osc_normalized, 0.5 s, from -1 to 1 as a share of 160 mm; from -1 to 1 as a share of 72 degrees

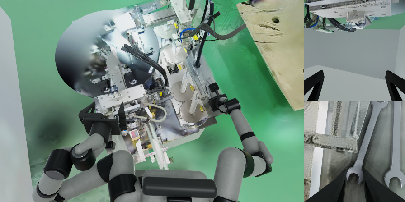R 499 -244 21, 41 25 -88, 46 -89 -3, 25. L 242 215 575, 93 -4 -37, 1 100 -7, 89. Camera -38 58 1284, 39 3 -92, 3 -100 -1

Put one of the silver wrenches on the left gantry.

[0.015, -0.119, 0.608, 0.021, -0.042, 0.024, 1.00, 0.000, 0.000, 0.000, 0.000, 0.000, 0.000, -0.98]
